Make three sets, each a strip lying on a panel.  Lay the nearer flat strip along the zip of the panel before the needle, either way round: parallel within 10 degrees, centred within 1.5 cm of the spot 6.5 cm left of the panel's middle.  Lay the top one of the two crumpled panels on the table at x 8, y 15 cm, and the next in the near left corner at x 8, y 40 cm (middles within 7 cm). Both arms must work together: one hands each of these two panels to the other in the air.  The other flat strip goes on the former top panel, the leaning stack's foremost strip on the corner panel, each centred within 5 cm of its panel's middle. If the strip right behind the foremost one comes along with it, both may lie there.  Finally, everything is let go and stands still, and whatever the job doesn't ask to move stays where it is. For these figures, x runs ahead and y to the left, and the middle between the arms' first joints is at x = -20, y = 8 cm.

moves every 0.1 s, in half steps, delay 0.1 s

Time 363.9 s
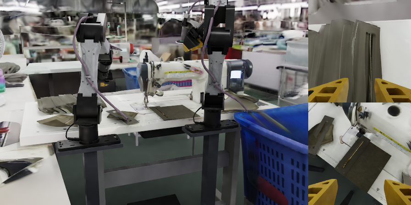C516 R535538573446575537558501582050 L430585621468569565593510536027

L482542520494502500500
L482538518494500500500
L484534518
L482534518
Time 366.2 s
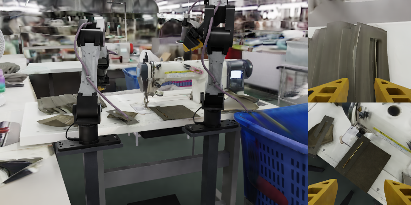C516 R535538573446575537558501582050 L426591627468571563593510535027

L491540495
L493538489
L496542484494502500500
L499548483494502500500
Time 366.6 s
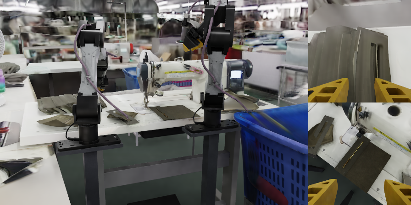C516 R535538573446575537558501582050 L424592628468569565593510535027

L499550483492500500500
L499552481492500500500
L499546483492500498500
L499540483494500498500
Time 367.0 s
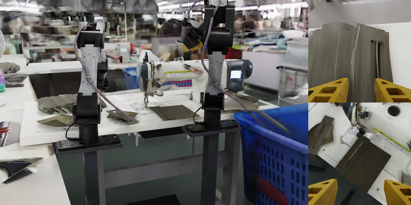C516 R535538573446575537558501582050 L424595629469569565593510534027

L499534483494500498500
L499530481494500500500
L499530481494500500500
L499530481494500500500
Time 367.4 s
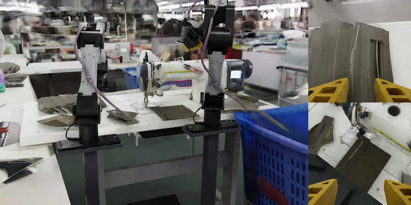C516 R535538573446575537558501582050 L424596629469569565594510534027

L499528483494498500500
L498522485
L498512491
L497508495
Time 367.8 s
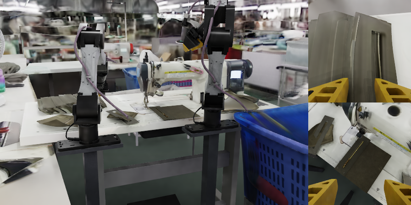C516 R535538573446575537558501582050 L424599627469571564594510534027

hold
hold
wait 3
L498504499500500500473
L498508499500500500473
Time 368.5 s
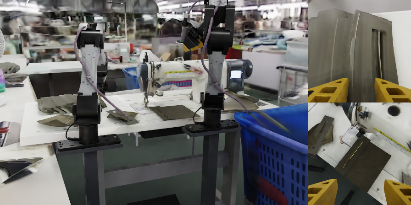C516 R535538573446575537558501582050 L424600626469571563594511534020

L499508498500500500487
L499506498498500499487
L499506498498500499487
L499506498
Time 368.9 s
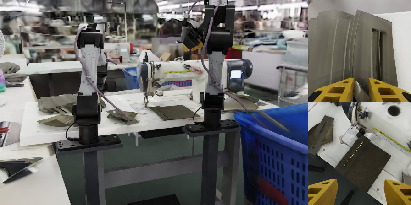C516 R535538573446575537558501582050 L424600627469570564594510534014

L499506498
L499506498
L499506498
L499506498
L499506498
L499504498
L499504498
L501504498
L501504498
L501504498
L501504498
L501504498
L501504498
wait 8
L499498502
L498494506
L500470506
L500448508
L509406513503500497490
L516364515510498495490
L513326504522496484490
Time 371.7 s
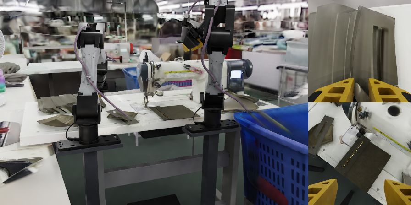C516 R535538573446575537558501582050 L424600624470576557594512533014

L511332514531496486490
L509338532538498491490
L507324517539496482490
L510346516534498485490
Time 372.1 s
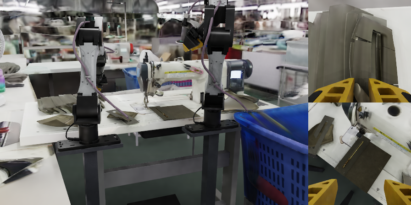C516 R535538573446575537558501582050 L425592621473579555593507535013

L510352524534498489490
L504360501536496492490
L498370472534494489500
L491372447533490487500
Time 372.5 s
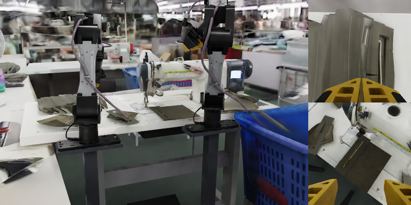C516 R535538573446575537558501582050 L424586618476579557593501538000

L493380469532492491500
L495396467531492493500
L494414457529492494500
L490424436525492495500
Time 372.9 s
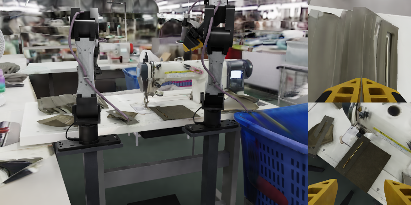C516 R535538573446575537558501582050 L421581608476577559590495543000

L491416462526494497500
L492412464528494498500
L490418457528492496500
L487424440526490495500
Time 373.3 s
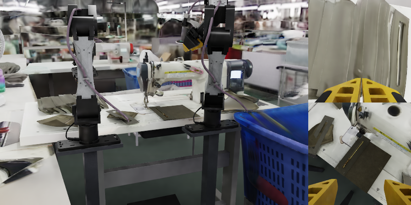C516 R535538573446575537558501582050 L417580597475577558587492548000

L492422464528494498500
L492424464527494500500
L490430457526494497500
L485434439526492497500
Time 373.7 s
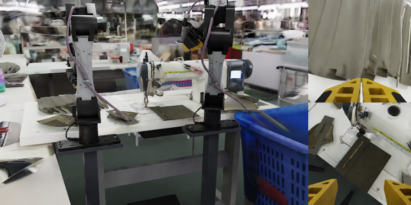C516 R535538573446575537558501582050 L414580586473577559584489553000

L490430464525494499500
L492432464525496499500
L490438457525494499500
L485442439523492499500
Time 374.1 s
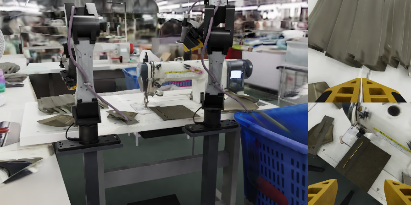C516 R535538573446575537558501582050 L411579575472576559580485558000

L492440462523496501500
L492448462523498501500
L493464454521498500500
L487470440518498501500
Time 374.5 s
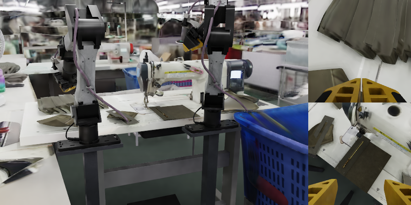C516 R535538573446575537558501582050 L407579564470575559576481562000

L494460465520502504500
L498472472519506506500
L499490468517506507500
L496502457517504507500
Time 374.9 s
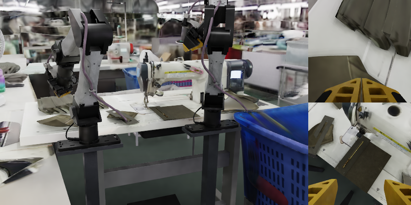C516 R535538573446575537558501582050 L405583553469575559572478566000

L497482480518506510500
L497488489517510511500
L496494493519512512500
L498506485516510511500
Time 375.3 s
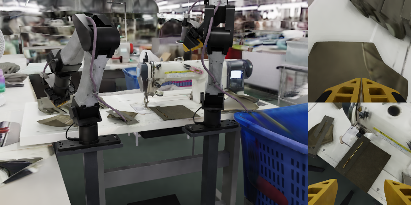C516 R535538573446575537558501582050 L404590545469575559570476567000

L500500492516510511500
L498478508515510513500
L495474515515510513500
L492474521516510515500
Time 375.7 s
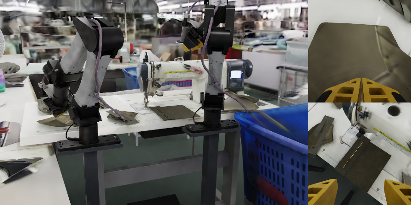C516 R535538573446575537558501582050 L405597540470575559571476567000

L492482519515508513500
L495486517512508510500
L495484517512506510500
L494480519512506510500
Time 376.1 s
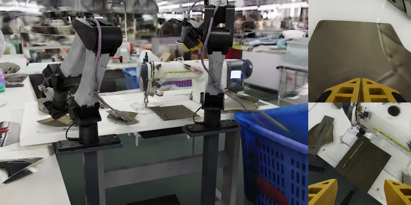C516 R535538573446575537558501582050 L405600540470574560571475566000

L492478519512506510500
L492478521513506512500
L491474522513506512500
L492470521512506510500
